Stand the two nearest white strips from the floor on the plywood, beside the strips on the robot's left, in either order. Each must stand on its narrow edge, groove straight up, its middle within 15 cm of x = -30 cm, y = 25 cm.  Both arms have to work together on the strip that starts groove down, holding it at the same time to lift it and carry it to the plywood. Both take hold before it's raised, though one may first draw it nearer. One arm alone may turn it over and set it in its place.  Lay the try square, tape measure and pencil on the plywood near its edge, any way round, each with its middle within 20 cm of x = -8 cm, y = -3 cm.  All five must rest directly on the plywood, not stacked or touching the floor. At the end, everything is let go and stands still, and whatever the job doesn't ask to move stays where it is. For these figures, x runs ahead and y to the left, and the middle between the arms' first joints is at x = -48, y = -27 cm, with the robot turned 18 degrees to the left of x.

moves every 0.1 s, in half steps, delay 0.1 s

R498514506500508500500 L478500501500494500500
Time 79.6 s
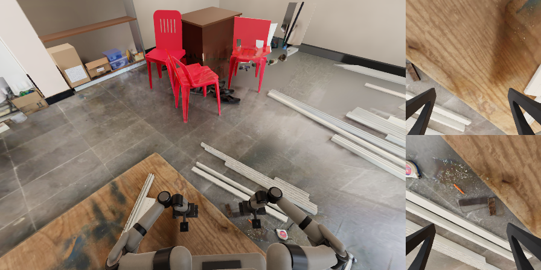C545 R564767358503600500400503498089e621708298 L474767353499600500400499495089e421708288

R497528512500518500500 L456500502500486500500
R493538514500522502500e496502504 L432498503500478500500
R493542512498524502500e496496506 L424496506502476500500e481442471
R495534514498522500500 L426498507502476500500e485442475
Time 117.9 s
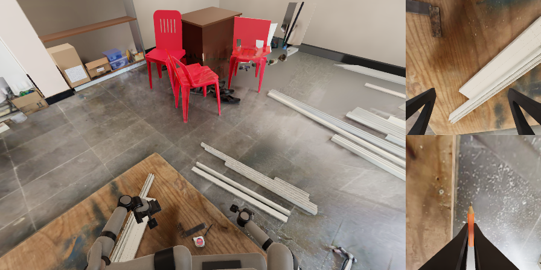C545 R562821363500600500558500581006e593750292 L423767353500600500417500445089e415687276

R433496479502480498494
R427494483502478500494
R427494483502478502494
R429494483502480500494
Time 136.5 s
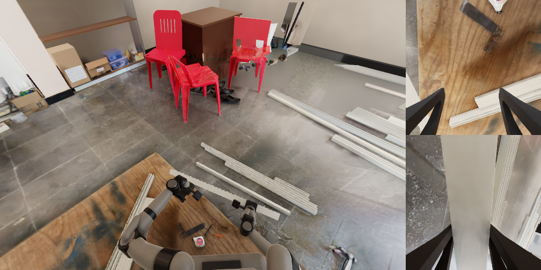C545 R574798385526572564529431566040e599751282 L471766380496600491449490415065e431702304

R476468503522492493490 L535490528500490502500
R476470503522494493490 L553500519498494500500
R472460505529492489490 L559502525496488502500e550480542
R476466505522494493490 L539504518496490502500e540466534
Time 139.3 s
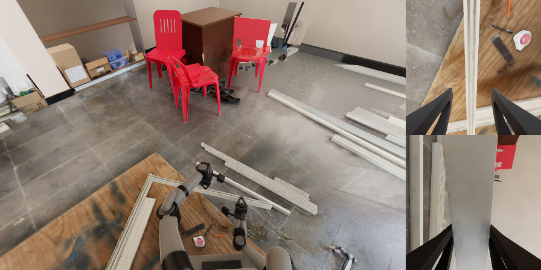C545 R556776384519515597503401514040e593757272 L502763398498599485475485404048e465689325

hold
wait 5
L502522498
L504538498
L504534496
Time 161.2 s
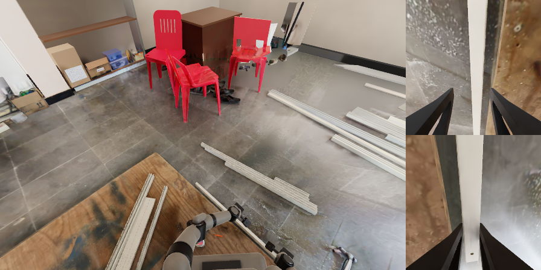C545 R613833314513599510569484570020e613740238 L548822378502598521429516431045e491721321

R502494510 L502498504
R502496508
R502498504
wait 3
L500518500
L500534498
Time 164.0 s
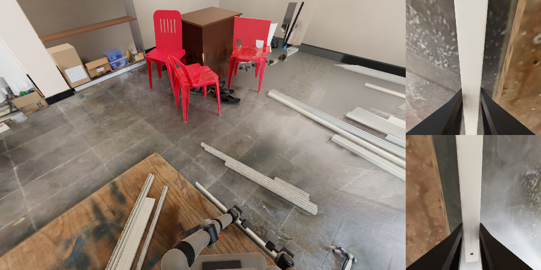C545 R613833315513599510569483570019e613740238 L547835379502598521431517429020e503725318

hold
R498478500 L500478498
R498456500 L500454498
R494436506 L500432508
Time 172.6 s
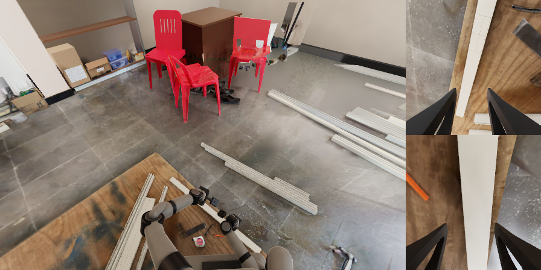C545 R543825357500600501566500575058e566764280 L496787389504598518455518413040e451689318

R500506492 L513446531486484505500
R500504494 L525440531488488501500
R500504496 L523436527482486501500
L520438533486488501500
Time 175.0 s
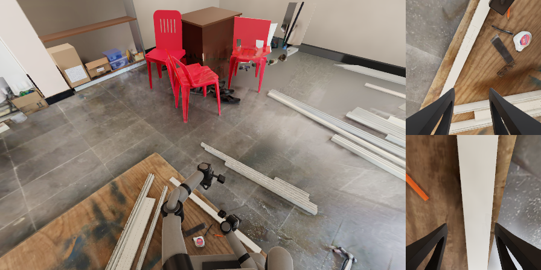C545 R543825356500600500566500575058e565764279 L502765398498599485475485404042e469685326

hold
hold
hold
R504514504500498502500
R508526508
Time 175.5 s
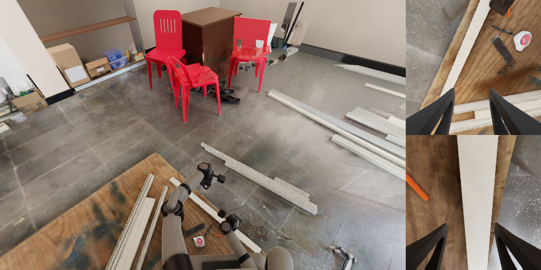C545 R542826356499600500565501576058e564764279 L502764398498599485475485404042e469685326

R512528511502498500500
R508524506
R504520502
R504518500e508498508
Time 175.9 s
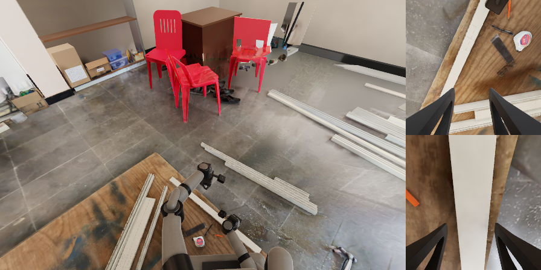C545 R544830358499600501564501577058e563764279 L502764398498599485475485404042e469685326

R502518498e510496510
R506516500
R508512506
R506512506
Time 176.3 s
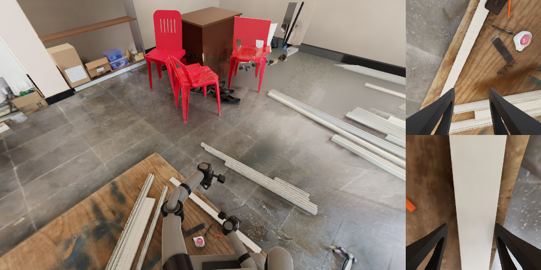C545 R543834356498600500564502577058e563764279 L502764398498599485475485404042e469685326

R506506506500500498460
R504502504500500498460
R502500504500500498460
R502500504500500498460
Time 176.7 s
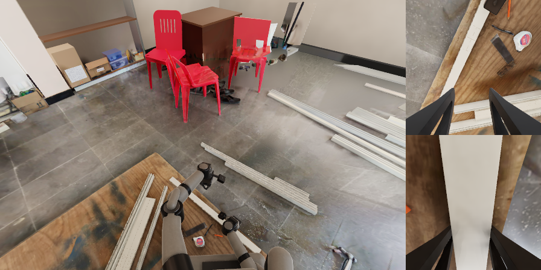C545 R543835357499600499564501577040e563764279 L502764398498599485475485404042e469685326

R504500504500500500460
R504500502502500498460
hold
hold
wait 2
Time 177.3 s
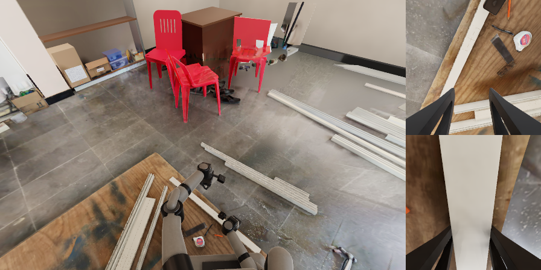C545 R544835357499600500564501577040e563764280 L502764398498599485475485404042e469685326

hold
hold
hold
R500480500506500496490
R500460502512500493490
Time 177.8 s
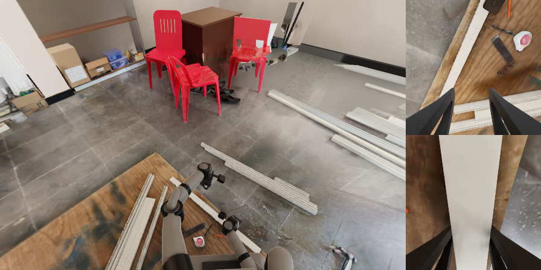C545 R544834358501600502564498577040e564764279 L502764398498599485475485404042e469685326

R500444504518500491490
R500442500521500489490
R504442502523498485490
R502442508523494485490
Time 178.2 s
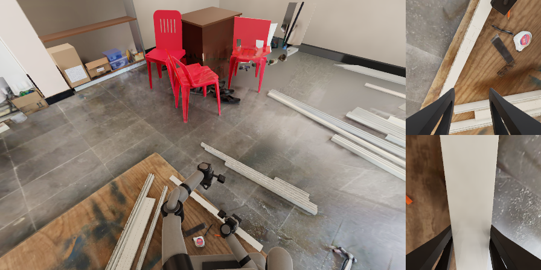C545 R545822359510598518562480576040e567764276 L502764398498599485475485404042e469685326

R507446516525492483490
R513450523527490481490e495504472
R515452527529488479490e492506468
R509456524529488481490
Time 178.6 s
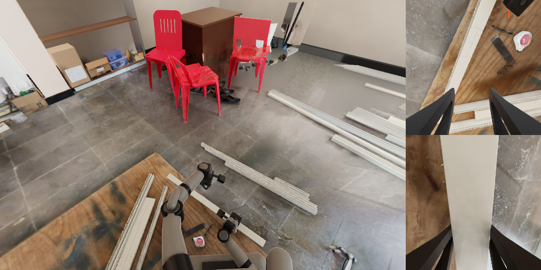C545 R547812363521591536553458574040e569764272 L502764398498599485475485404042e469685326

R511456527529488481490
R511450529531486481490
R513450529531486481490
R511452527531486483490
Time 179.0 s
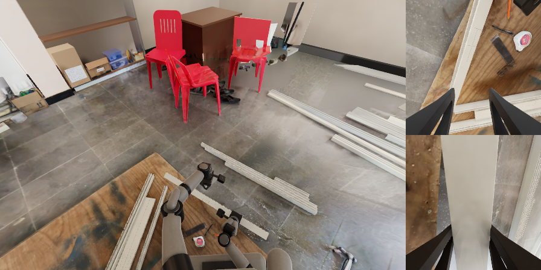C545 R550803369530577556539436566040e571765269 L502764398498599485475485404042e469685326

R507454526531484483490
R509452526531484485490
R509452526531486485490
R511452527533486486490
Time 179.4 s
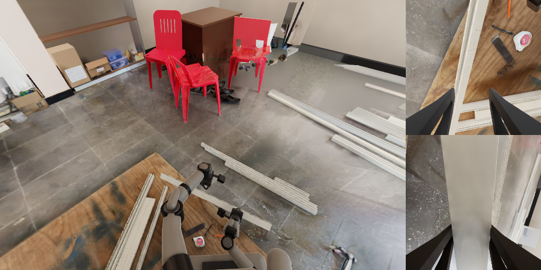C545 R552794374530560575525420554040e576764266 L502764398498599485475485404042e469685326

R515452527533486488490
R517450527533488488490
R517450527535488488490
R513452527535486490490
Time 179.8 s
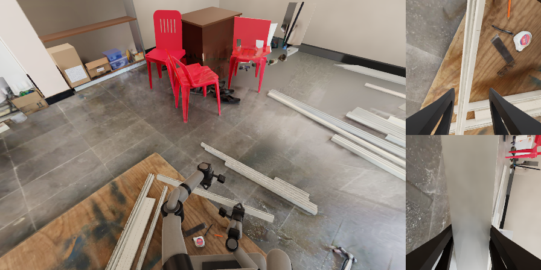C545 R554785379527538589512408536040e581763264 L502764398498599485475485404042e469685326

R515452525532488492490
R513454525530488491490
R509464518524492495490
R507472512516494497490
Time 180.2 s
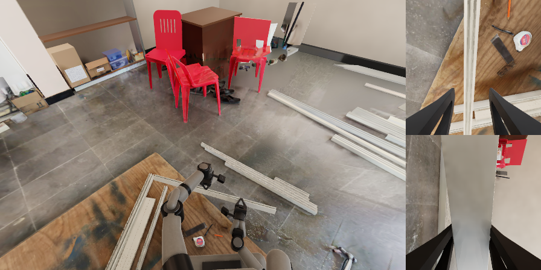C545 R556777384521518596504402517040e584762264 L502764398498599485475485404042e469685326

R504486506508496498490
R502492504
R504492502
R502492502
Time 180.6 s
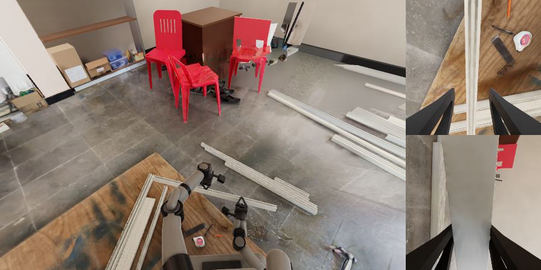C545 R556776384519515597503401515040e585762264 L502764398498599485475485404042e469685326

R502492502
R502492502
R502492502
R502496502
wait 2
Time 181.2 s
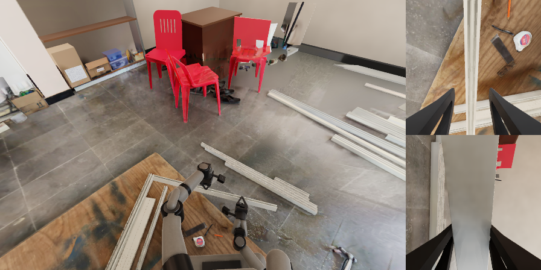C545 R557776384519514597503401514040e585762264 L502764398498599486475485404042e469685326

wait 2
L500518500502502502500
L502534498502504502500
L498530500
L498534494
L494534498
L494534496
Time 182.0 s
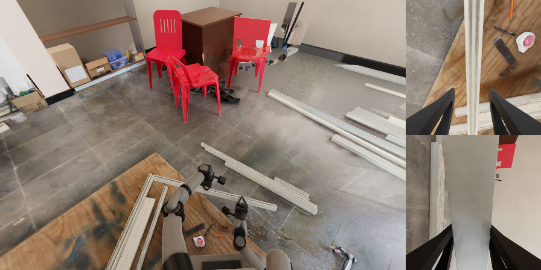C545 R557776384519514597503401514040e585762264 L503768398498599486474486404042e470687326

L494532494500504502500
L494522496
L492522496
L492524496
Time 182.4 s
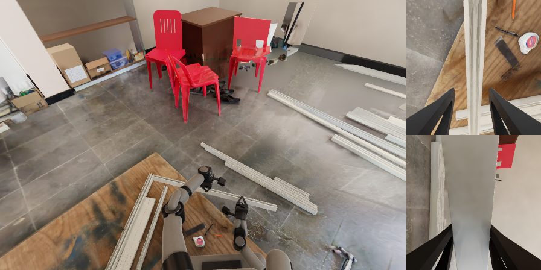C545 R557776384519514597503401514040e585762264 L503771398499599487473487405042e470689326

L492528494
L492528494
L492524494
L490520496498500504460
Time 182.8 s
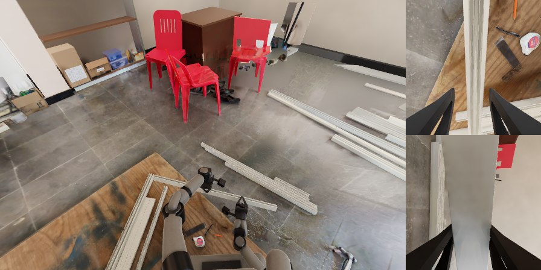C545 R557776384519514597503401514040e585762264 L503774398499599487473487405042e470690326

L492514496500500504460
L494512496500502504472
L492510498500502504482
L492510498500502504482
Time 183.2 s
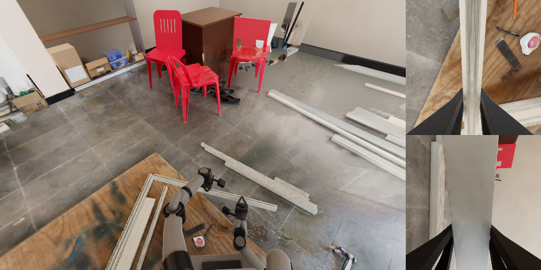C545 R557776384519514597503401514040e585762264 L503775398498599486473486405019e470691326

L494510498500502504482
L494508498
L494506498
L496506498
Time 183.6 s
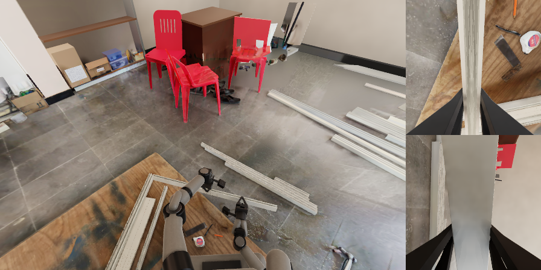C545 R557776384519515597503401514040e585762264 L503775397497599486472486405018e470691326

R498496500 L496504498
L496504498
L496504498
L498504498
L498504498
R500498500500500500525 L498504498
R500498500500502500525 L496504498
R500498500500500500523 L496504498
R500510500498500498505
R500510500 L502496500
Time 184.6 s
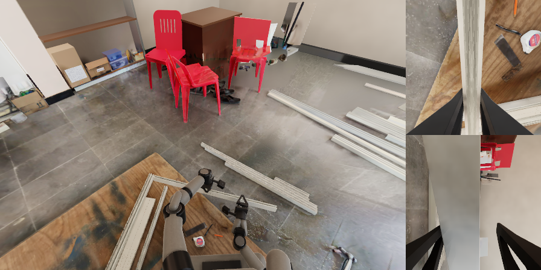C545 R557774385519513597504401513063e584762264 L503777397497599486472486405018e470691326

R500508498 L502496502
R500508498 L502496502
R495504478
R492500456
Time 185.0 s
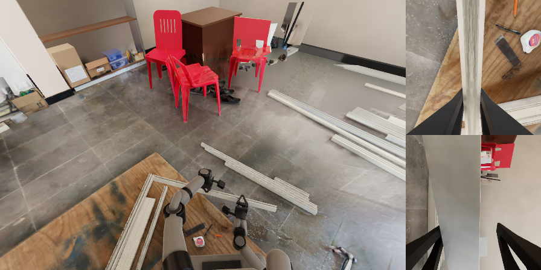C545 R557774384520513597503401513064e585762262 L503777397496599486472486405019e470691326

R491496434496500502500
R494498424492500502500
R497504438492500502500
R513512439482500503500 L488504491502490498490
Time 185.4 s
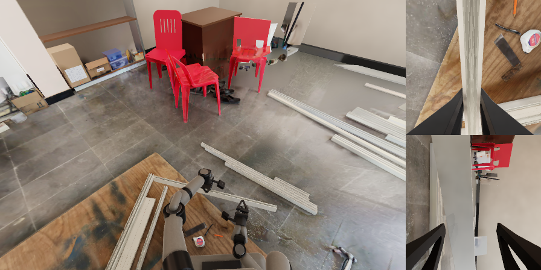C545 R555771372519514597504401514064e589760255 L502777397496599486472486405018e469691326

R527508433472500503500 L473512481502482498490
R523504445476498503500e559464481 L458524466502476498490
R514512463482498501500e546472496 L438526463504470500490
R509516478488500501500 L449522470504476500490
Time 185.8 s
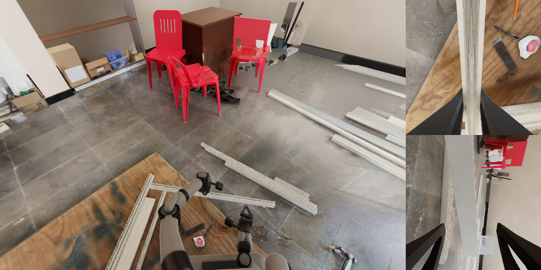C545 R559772363519528594506404528064e596755250 L496780392499599488487488402018e463691324

R504506490 L451522468504476500490
R500508494 L452526464504472500490
R500508494e517490513 L462526462502478498490
R500508494e519488517 L450528464502476500490
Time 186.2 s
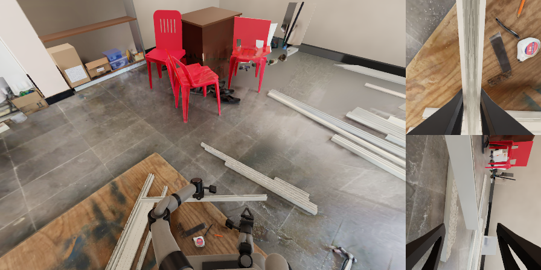C545 R559772361519530593508405529064e599754251 L488784386501600491504491400018e454691320

L444530459502472502490
L454524464502476502490
L454526462502476500490
Re515490517 L452528458504472500490
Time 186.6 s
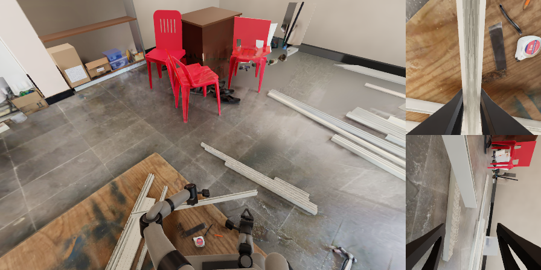C545 R559772361519530593507405530064e600753253 L478789380501600494521494402018e447693316

Re519488521 L458524464502476500490
L454522466500474500490
L454522464504472500490
L463514472504474498490
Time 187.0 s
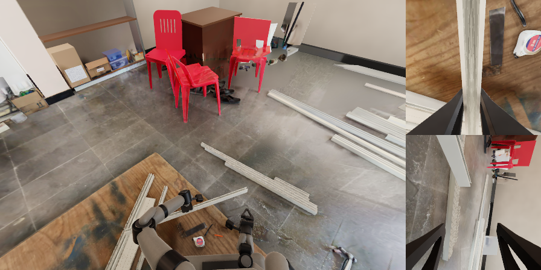C545 R559772361519531593507405530064e602752255 L468796371500600495538496408018e440695311

L459514474504472498490
Re515488521 L457512476506470498490
Re517488523 L463510480504474498490
L459512474502472500490
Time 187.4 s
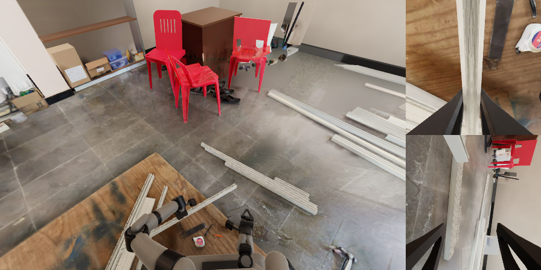C545 R559772361519531593507405530064e603751256 L459800363500600496554497416018e434698305

L457514472504470500490
L463510478504476498490e471518469
L457512474504474500490e472518465
Re513490519 L455516470504470500490
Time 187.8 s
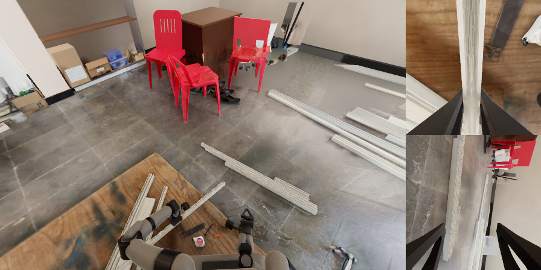C545 R560772361519531593507405530064e604750258 L451804357500600498568498427018e429701300

Re515488521 L461512472502474500490
R502498502 L455512474502472500490
L457514470504468498490
L461508480504474500490
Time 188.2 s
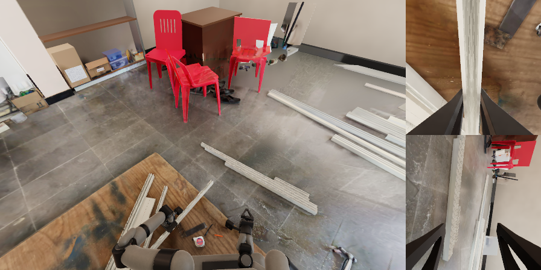C545 R559772361519531593507405530064e605749260 L443809348500600498581498442018e425703294

L457510476504474500490
Re509490514 L457514472504470498490
Re511490517 L461508482506474500490
L455508476504474502490
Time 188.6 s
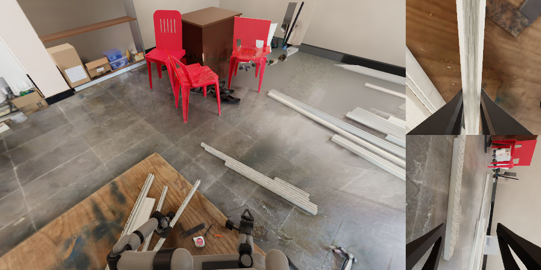C545 R559772361519531593507405530064e606749260 L435812340500600497590499456018e422703289

L453512474504470500490
L457508480504474500490
L457516484504478502490
L468524491504480500490
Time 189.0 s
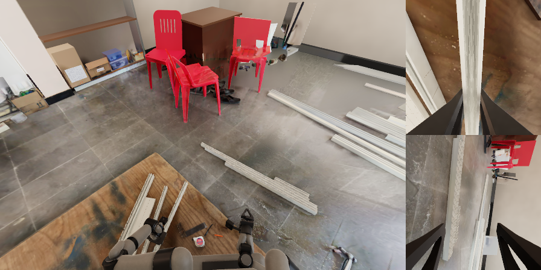C545 R559772361519531593507405530064e606748261 L428816333500600497596499471018e421704285

L472524495504480500490
L476518495504484500490
Re506494510 L486516507504490500490
Re508494510 L489514514504494500490
